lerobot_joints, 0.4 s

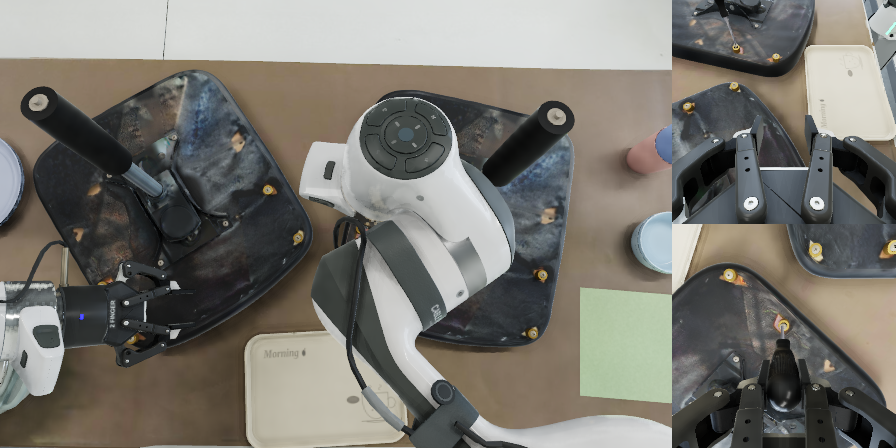R joints 28 22 5 -80 -1 101 -87, 565 -40 225, 0 0 -100, 85 52 0, 26. L joints -31 -26 21 -143 -44 120 101, 422 224 231, 5 -73 -68, -100 -7 0, 45. Camera 450 15 874, 15 -1 -99, 1 -100 1
{"right_j1.pos": 27.8, "right_j2.pos": 21.5, "right_j3.pos": 5.1, "right_j4.pos": -79.7, "right_j5.pos": -1.5, "right_j6.pos": 101.4, "right_j7.pos": -87.3, "right_grip.pos": 30, "left_j1.pos": -30.7, "left_j2.pos": -25.9, "left_j3.pos": 21.4, "left_j4.pos": -142.8, "left_j5.pos": -43.9, "left_j6.pos": 119.8, "left_j7.pos": 101.3, "left_grip.pos": 51}

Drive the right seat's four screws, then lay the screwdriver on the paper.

{"right_j1.pos": 27.6, "right_j2.pos": 22.6, "right_j3.pos": 5.0, "right_j4.pos": -78.2, "right_j5.pos": -1.3, "right_j6.pos": 100.5, "right_j7.pos": -86.0, "right_grip.pos": 0, "left_j1.pos": -30.7, "left_j2.pos": -25.9, "left_j3.pos": 21.4, "left_j4.pos": -142.8, "left_j5.pos": -43.9, "left_j6.pos": 119.8, "left_j7.pos": 101.3, "left_grip.pos": 51}
